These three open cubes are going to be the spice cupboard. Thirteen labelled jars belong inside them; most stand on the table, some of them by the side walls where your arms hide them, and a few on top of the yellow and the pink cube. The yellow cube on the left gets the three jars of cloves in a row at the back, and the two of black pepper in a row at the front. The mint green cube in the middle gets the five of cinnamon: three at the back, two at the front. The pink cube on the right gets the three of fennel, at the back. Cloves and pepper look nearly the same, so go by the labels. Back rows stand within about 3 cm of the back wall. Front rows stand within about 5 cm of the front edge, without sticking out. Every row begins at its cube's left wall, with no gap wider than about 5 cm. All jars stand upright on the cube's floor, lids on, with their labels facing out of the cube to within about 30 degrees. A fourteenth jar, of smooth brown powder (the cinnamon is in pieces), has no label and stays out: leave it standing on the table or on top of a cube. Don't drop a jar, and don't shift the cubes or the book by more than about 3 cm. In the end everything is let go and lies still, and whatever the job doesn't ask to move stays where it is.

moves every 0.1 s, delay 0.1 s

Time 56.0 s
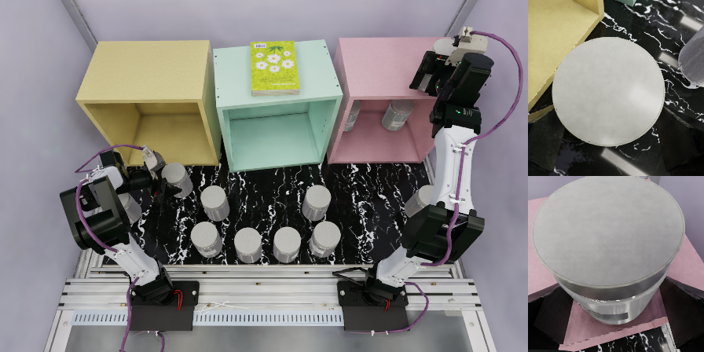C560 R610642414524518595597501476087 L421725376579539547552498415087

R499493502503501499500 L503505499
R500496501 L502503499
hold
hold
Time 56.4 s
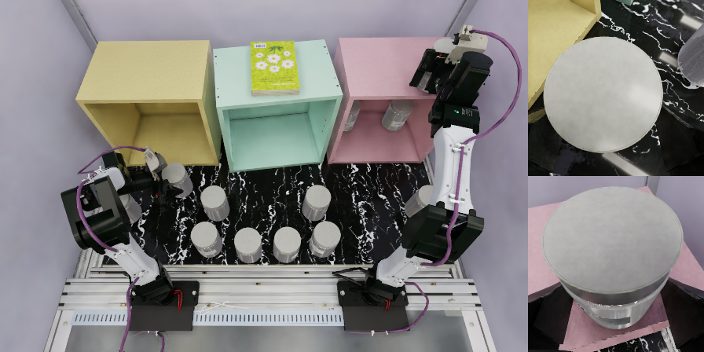C560 R610640414525515596597500475087 L422726376579539547551499414087

hold
hold
hold
R499501500500500500463 L500501499499500500463
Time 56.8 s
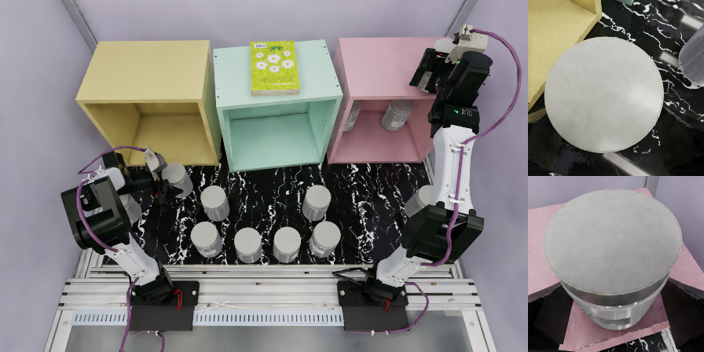C560 R610640414525515596597500475087 L422726376579539547551499414087

R499501500500500500463 L500501499499500500463
R500501500500500500470 L500501499499500500471
R500501499500500500470 L500501499499500500471
R500501499500500500470 L500501499499500500471
R500497498498500501490 L501490497497499499490
R499493496497500501490 L501480495495499498490
R498485493 L497466500496495499490
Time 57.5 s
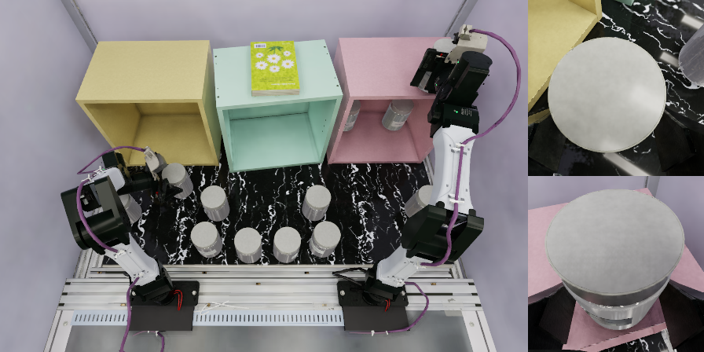C560 R610640414525516596597500475081 L422725375579540546551497414080

R498479491 L493453508498491500490
R498478492 L490456513501491501490
R494478487502499499490 L486458517503484501490
R491482484 L482464518503479500490
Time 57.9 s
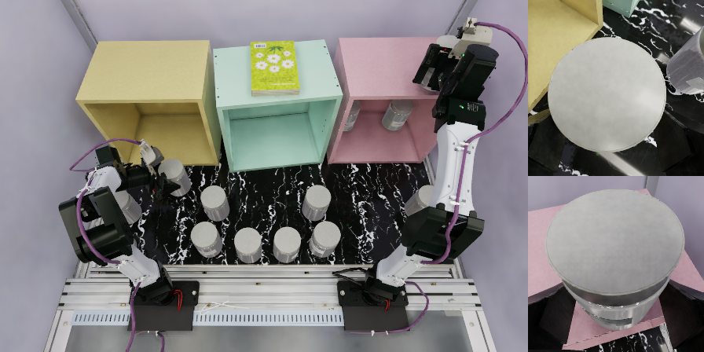C560 R610636413525517595597500475081 L421714375576541551557495418080

R484484475501497500490 L479468516502473500490
R477481466502496500490 L478469514503470500490
R470477456503496499490 L477472514503470500490
R466474452504495499490 L476475514503470500490
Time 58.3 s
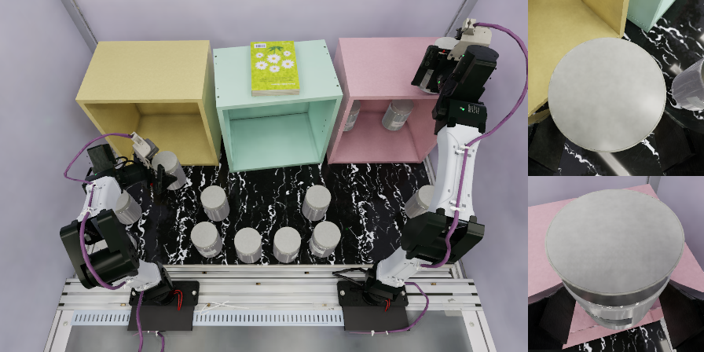C560 R607636409523519595597500476081 L418707376564541565573496431080

R472478461504495499490 L479481515503476500490
R473484464503496500490 L479482514504476500490
R473493466502496500490 L479481514504475500490
R475501472500496500490 L482483513505479500490
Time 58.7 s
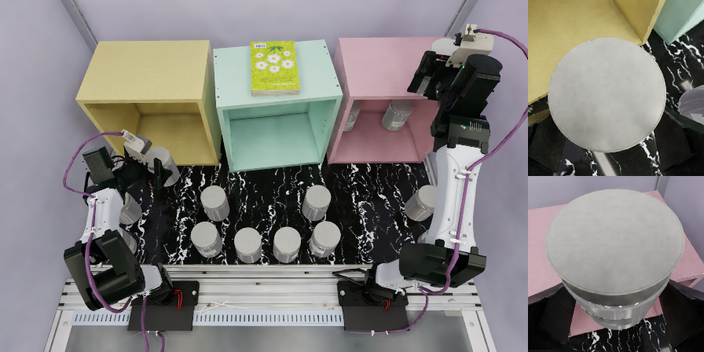C560 R597628396519514597598500481081 L413703376545542579588494453080

R471502471501496500490 L481478514507478500490
R470500470503496500490 L479476515509476501490
R476500476503497500490 L482480514508480501490
R473502479505496500490 L482479515510480501490
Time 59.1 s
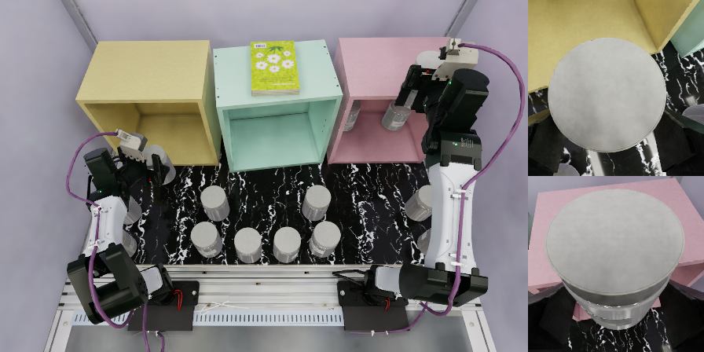C560 R587632388512516598599499488081 L411700377531541586595494469080

R472503483506497501490 L480477516511480501490
R477506487505498501490 L482480515510482501490
R474508490505497501490 L484479514511483502490
R475507492507497502490 L484477515512483502490
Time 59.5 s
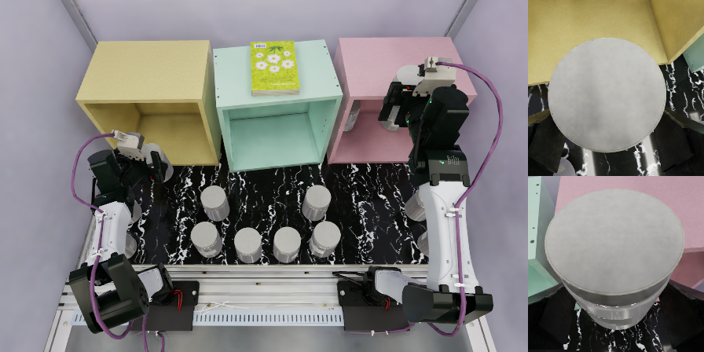C560 R579636384508516598600499492081 L409699378520539590598493481080

R479506494507498502490 L485478514512486502490
R475509494507496502490 L485478513512487502490
R475508496507497503490 L486478514512488502490
R478506497507497503490 L488479513511490503490
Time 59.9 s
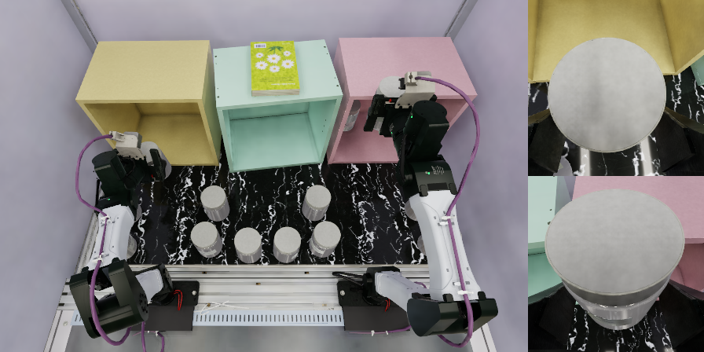C560 R570644383502516599600498498081 L407698378509536593600493493080

R475509498507496503490 L489478513512490503490
R475510499508496503490 L488478513512490503490
R479508499508497503490 L488478512512490502490
R476510499507496504490 L488477513512490502490
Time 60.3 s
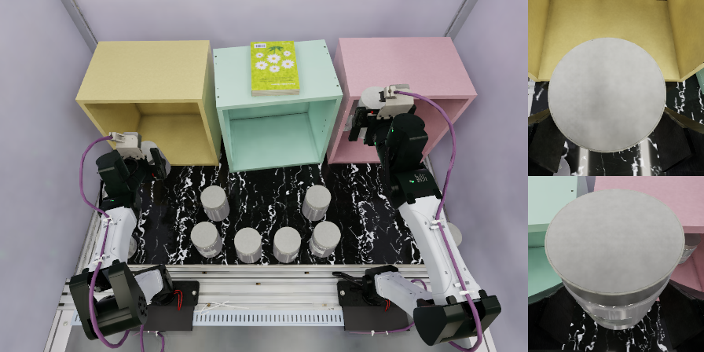C560 R562651382496516599600498504081 L406698379504534594600494498080

R476509501508497504490 L487477514513489502490
R479505501508497504490 L488477513513490503490
R476509502507496504490 L487477514514489503490
R475510504507496504490 L486475514514488503490
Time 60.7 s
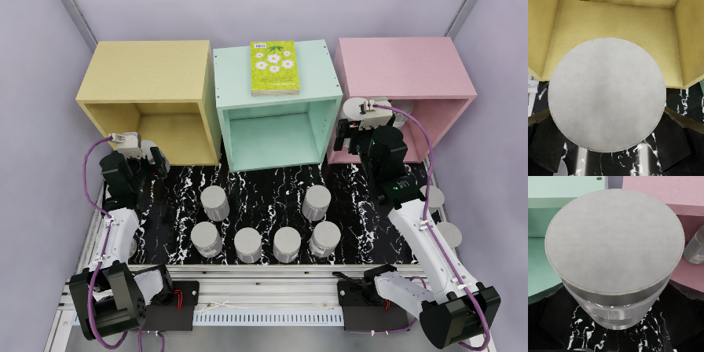C560 R552660382489515598599497511081 L406698380498532595600494504080

R479508504507497505490 L486474514514489503490
R475515505506496504490 L484474515516487502490
R474519508505496504490 L483474516517485502490
R477516508505497504490 L484476515516486502490
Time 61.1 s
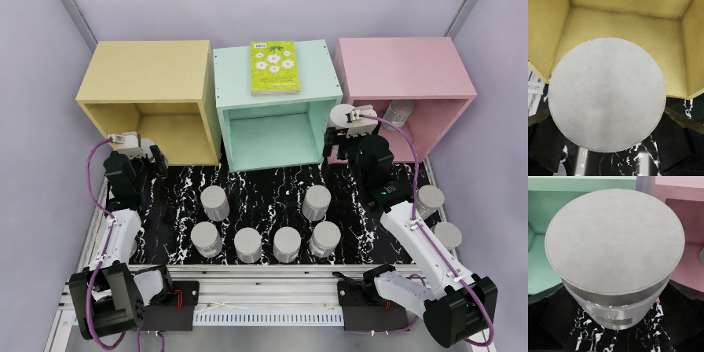C560 R546665382484513598599498516081 L404696381492528596599494510080

R474519508504495504490 L483475517518484502490
R474518508504495504490 L481475518520481502490
R478513508505496504490 L481476517519482502490
R475517508504495504490 L481479518520480501490
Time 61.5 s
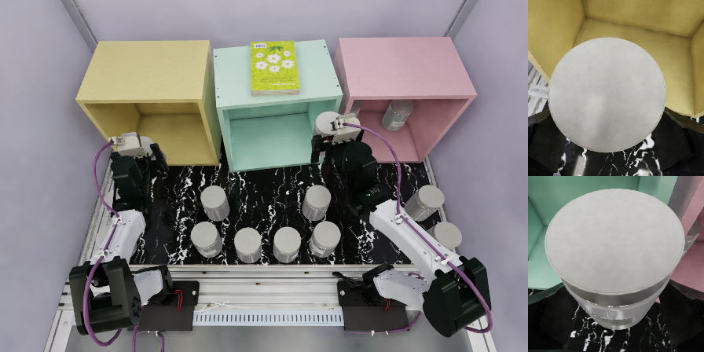C560 R537675384478513597597497523081 L403697384480520596597494522080

R473519509504495504490 L479478518522478501490
R476515508504495504490 L481478517522480501490
R473518508503494504490 L482486516519479501490
R473519508503494504490 L481489516517478501490
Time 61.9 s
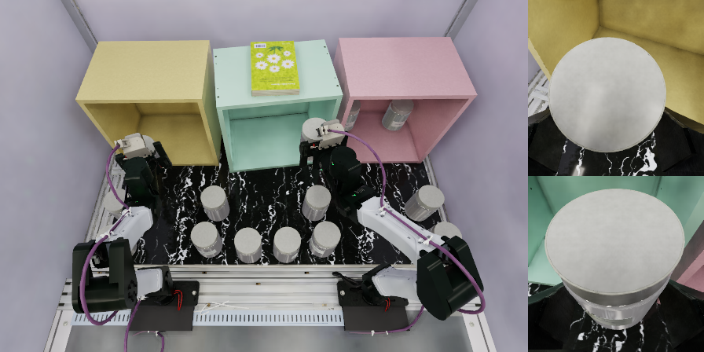C560 R530684386473515595596497528081 L400700388467513593594494534080

R475514507504494504490 L483488515516480501490
R471518508503493503490 L484495519511478501490
R470520509503491503490 L483496524508476501490
R472515509503492503490 L485493526508477500490
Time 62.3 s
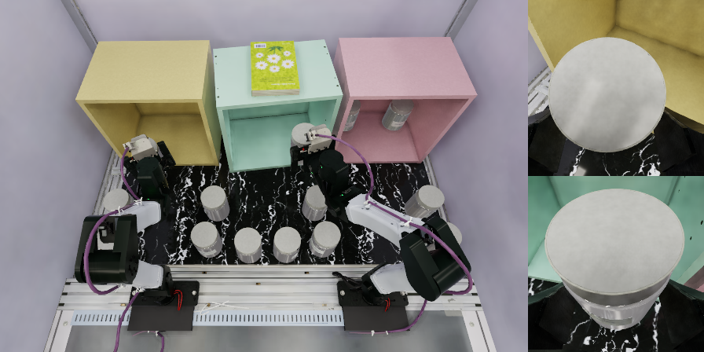C560 R522692388469515594595497532081 L399707391453514587588497548080

R469516511502490503490 L487491533506476499490
R467514514502489503490 L487491535504476499490
R468507515504490504490 L488492532503477499490
R465503521504489504490 L490500533498477498490
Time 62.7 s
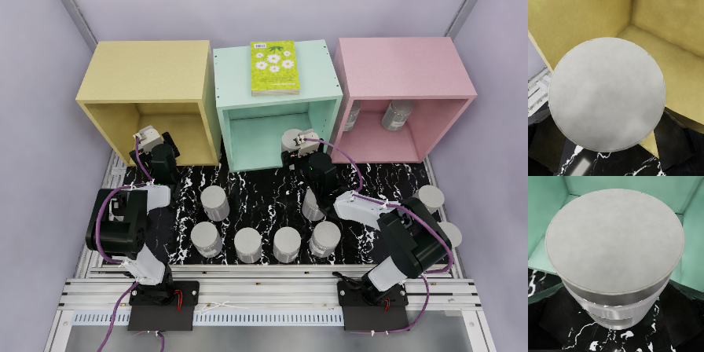C560 R516705391463521590592497539081 L398709401440515578579498561080

R462496525505488504490 L490507531494476497490
R464487526506489505490 L491506528494478497490
R464488530506489505490 L492505530495479496490
R465491532505488504490 L493506528494478495490
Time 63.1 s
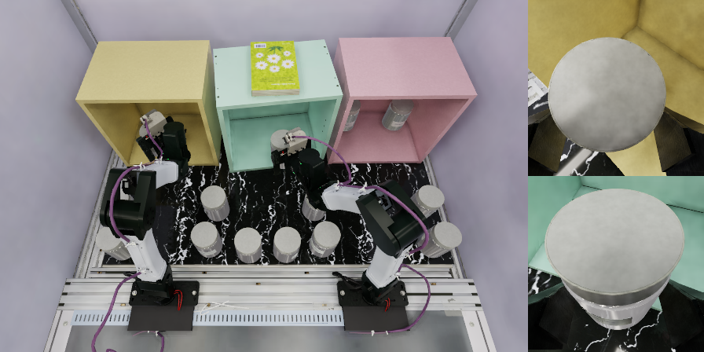C560 R507710397456522587589499546081 L398712411429524567569501572080

R470490529505490503490 L492504525495480496490
R471490532505490503490 L494504525495481496490
R472490533504490503490 L494506519493482496490
R476489532504491503490 L493505516494484498490
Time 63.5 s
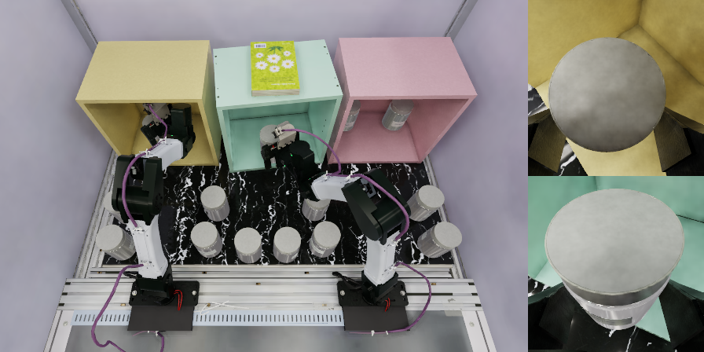C560 R499712404449521583585500552081 L398714420424532557560501580080

R478494534503492502490 L493503517494484498490
R481498532502493501490 L492503513494485499490
R483498528502494501490 L491500513496486500490
R485499525502495501490 L490499509497488501490
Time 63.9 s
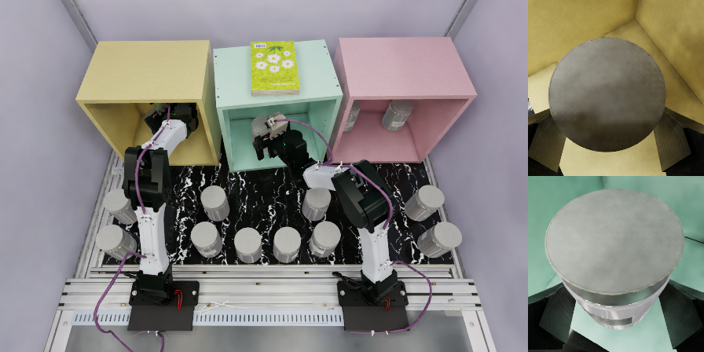C560 R491713415443518580582501558081 L399715429422541547552502585080

R488498521502496501490 L489499504497489503490
R489496521502497501490 L489496505499490503490
R492494518503498501490 L489495504501492504490
R495493514503498501490 L489494504502492505490
